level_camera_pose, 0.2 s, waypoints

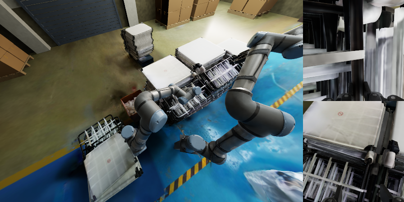R 625 474 632, -46 80 39, 64 0 76, 60. L 239 830 590, -32 79 53, -42 -61 67, 19. Camera 1592, -6 86 51, 100 7 0
R656619408454580539564500576060 L560707397468579553458439567019

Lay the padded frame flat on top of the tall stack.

R656619408454580539565500576060 L560707398468579553458439567000
